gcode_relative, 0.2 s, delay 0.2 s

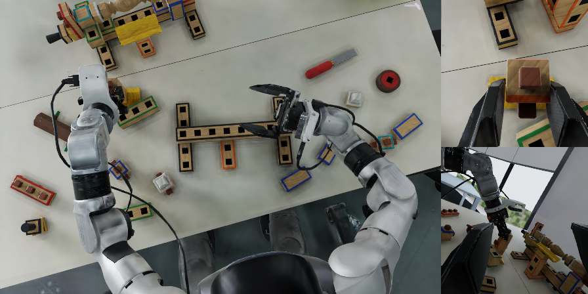R 311 -61 189, 30 90 31, 77 -42 47, 64. L 448 203 79, 69 -12 -71, -16 -99 1, 31. Camera 146 32 834, 16 -4 -99, -22 -98 0

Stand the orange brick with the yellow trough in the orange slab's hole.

T1 G91 G1 X0.0 Y0.0 Z0.0 A0.0 B0.0 C0.0 S63.9
T2 G91 G1 X0.3 Y-0.5 Z0.1 A-0.2 B-0.1 C0.3 S0.0
